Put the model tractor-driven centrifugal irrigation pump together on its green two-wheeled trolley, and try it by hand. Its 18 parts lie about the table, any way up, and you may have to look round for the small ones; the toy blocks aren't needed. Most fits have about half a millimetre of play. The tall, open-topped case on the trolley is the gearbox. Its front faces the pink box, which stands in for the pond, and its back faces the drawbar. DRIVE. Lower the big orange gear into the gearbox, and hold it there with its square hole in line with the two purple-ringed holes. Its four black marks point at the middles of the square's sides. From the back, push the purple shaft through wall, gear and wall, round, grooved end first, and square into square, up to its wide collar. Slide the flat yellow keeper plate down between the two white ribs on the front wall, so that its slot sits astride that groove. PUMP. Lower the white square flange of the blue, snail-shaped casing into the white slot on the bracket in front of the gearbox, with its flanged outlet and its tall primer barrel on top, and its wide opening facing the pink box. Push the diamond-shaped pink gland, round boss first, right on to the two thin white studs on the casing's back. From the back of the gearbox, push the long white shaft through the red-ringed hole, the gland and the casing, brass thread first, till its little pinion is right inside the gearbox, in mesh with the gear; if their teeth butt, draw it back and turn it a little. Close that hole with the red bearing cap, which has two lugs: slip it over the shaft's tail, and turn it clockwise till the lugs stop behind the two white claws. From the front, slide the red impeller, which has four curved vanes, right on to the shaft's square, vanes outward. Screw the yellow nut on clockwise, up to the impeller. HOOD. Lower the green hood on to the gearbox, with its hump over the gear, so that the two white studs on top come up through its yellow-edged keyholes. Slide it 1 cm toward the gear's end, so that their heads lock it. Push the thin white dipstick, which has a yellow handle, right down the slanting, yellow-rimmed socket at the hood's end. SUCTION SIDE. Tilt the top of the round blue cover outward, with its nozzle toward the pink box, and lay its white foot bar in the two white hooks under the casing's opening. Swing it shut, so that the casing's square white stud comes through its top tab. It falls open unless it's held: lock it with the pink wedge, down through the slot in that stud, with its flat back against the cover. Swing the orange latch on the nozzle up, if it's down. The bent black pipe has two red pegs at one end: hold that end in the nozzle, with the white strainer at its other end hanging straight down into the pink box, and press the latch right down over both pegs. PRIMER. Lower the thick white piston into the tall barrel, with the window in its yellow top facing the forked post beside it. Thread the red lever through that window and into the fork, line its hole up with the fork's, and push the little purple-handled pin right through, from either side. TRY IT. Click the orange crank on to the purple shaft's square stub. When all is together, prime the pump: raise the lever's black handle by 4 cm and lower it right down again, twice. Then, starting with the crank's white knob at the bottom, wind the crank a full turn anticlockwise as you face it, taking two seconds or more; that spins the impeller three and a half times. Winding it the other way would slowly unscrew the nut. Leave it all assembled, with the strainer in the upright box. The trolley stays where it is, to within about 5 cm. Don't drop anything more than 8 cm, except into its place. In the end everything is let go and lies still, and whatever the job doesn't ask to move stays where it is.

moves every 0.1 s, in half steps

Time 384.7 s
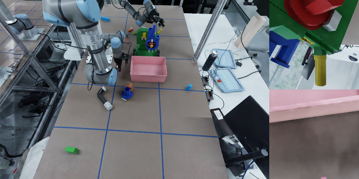C555 R462744471502600499482499402014 L559675546543525413576542550044

L510484497
L504492498
L502494496
L500496496
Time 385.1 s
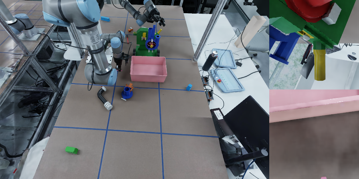C555 R462744471502600499482499402014 L560674546544525414576542550044

hold
hold
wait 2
L495494492498498498500
L485476473496494496500
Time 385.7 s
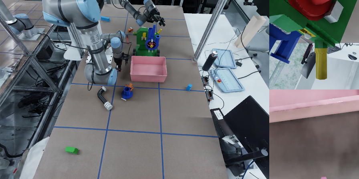C555 R462744471502600499482499402014 L559673546544525414576542550044

L469446447493488493500
L446410421491482489500
L425372405488474483500
L402338405488468481500
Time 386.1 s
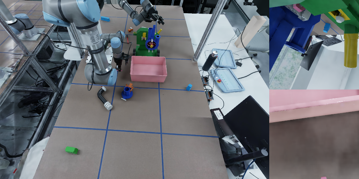C555 R462744471502600499482499402014 L554663537551519416574540554044

L384312421488462479500
L374294448490458479500
L370290480490456481500
L377296514492456483500
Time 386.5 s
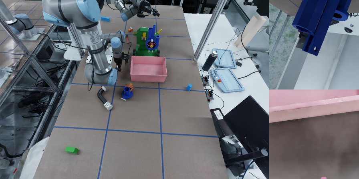C555 R462744471502600499482499402014 L540639529565510425568537564044

L389314541494458484500
L409344555497464488500
L433384553499472492500
L457426538500482496500
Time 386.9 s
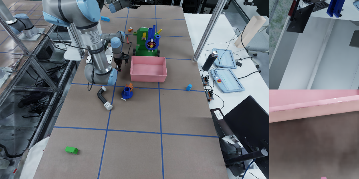C555 R462744471502600499482499402014 L529621533576505435560535572044

L476460524500490498500
L487480513
L493492507
L496498502
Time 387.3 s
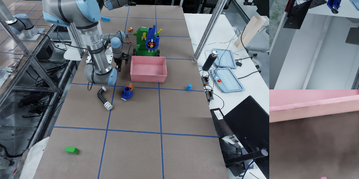C555 R462744471502600499482499402014 L526615536578504438557535574044

hold
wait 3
R519482514508506497490
R567432548529520487490
R629356586556540475490
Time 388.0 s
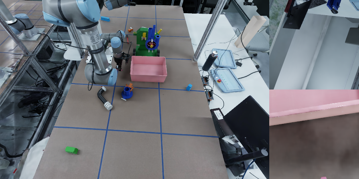C555 R464742473503600502479503402014 L526616536578504438557535575044

R686270615583556464490
R660296599573548469490
R617340569554534477490
R621308563562536476490
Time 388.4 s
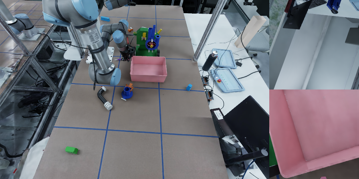C555 R483719484519594528463534413014 L526616536578504438557535575044

R620282557568536473490
R599314545556530479490
R584330536550526481490
R554386521533516489490
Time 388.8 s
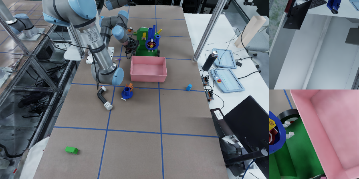C555 R495697490532583546457556429014 L526616536578504438557535575044

R533428513521510492490
R519458508512504495490
R511478505506502497490
R506488503
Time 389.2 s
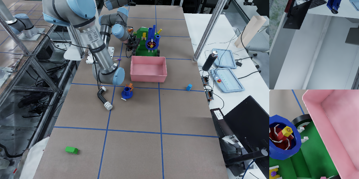C555 R497691491535579550456561434014 L526616536578504438557535575044

R504492502
R504494502
hold
hold
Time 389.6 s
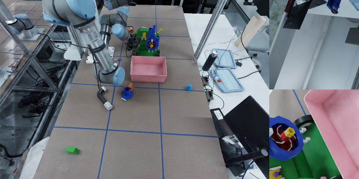C555 R498690491535579551456562435014 L526616536578504438557535575044

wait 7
R526476520510504497490
R595402567533514487490
R676296622566526474490
R666306613560524476490
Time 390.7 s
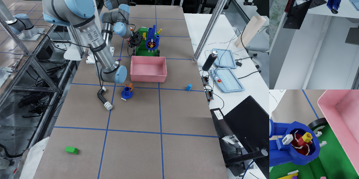C555 R507681498541571557456571445014 L526616536578504438557535575044

R629342586548518481490
R652278596560518476490
R613324569546512481490
R637256583560514476490
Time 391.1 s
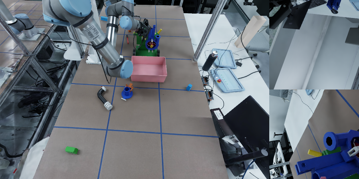C555 R525658509552552568460585466014 L526616536578504438557535575044

R602308560546510481490
R592314553544508482490
R560368534531504487490
R538414522519502492490
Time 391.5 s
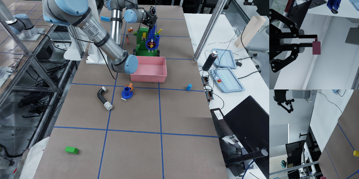C555 R536636516557535574465592484014 L526616536578504438557535575045

R521450512512502495490
R511474505506500497490
R504486504
R504492500
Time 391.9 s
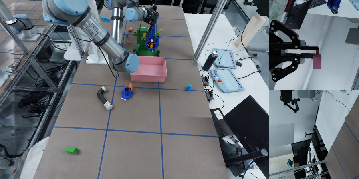C555 R538632517558531575467593487014 L526616536578504438557535575045

R502494500
hold
hold
hold
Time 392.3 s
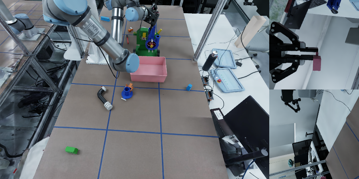C555 R538631517558531575467593487013 L526616536578504438557535575045

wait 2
L515524472504502502500
L543566422513504505500
L560588398517506508500
L554578410515506507500
L540556436511504505500
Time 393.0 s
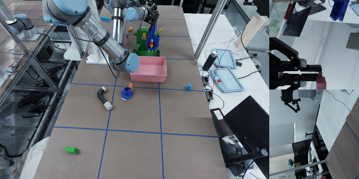C555 R538631517558531575467593487013 L531624526577510437558532575045

L525532463506502503500
L512516483
L507508491
L504504498
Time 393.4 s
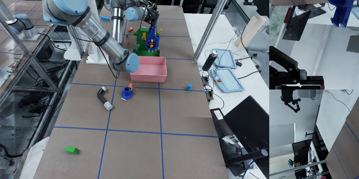C555 R538631517558531575467593487013 L533627523576512436558531575045

L504502500
hold
hold
hold
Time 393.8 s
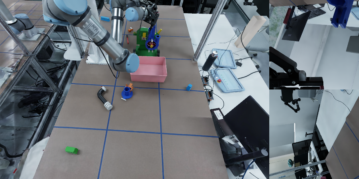C555 R538631517558531575467593487013 L534627523576512437558531575045

hold
L498500500500500500460
L498500500500500500460
L498500500500500500460
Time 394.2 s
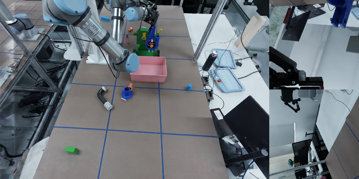C555 R538631517558531575467593487013 L534627523576512437558531575041

hold
L498500500500500500462
L498500500500500500476
L498502500500500500485
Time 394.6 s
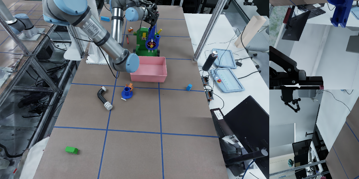C555 R538631517558531575467593487014 L533627523577512437558531576014

L498502500500500500485
L500502500500500500485
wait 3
R500500500500502500532
R500500500500502500532
R500500498500502500532
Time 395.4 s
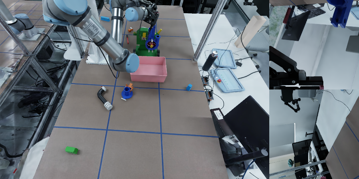C555 R538631517558531575467593487016 L533627523577512437558531576014

R500500498500500500532
R493490495500500500527
R489482487500498500512
R484474481
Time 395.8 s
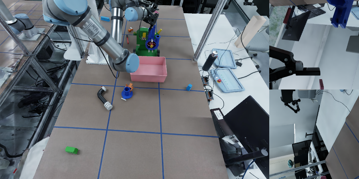C555 R537631516558531575467593487045 L533627523577512437558531576014

R482468476
R486470479
R491478485
R495484490
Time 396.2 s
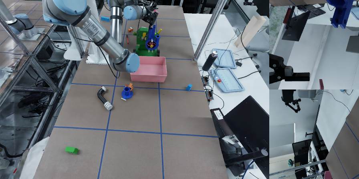C555 R535628514558531575466593487045 L533627523577512437558531576014

R498490496
R500494498
R500494500
R500496500
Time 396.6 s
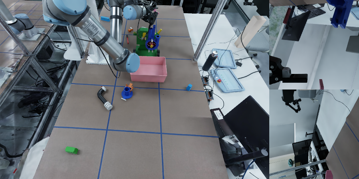C555 R535627514558531575467593487045 L533627523577512437558531576014

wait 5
R500504498
R502516496494500499500
R503534490486500497500
R506558481478500496500
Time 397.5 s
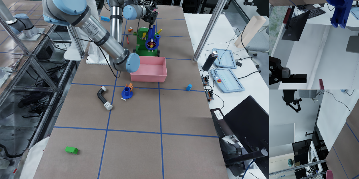C555 R535627513558532575468593485045 L534627523577512437558531576014

R507586471466500497500
R506610461455498496500
R505632449445496495500
R502652440437492496500
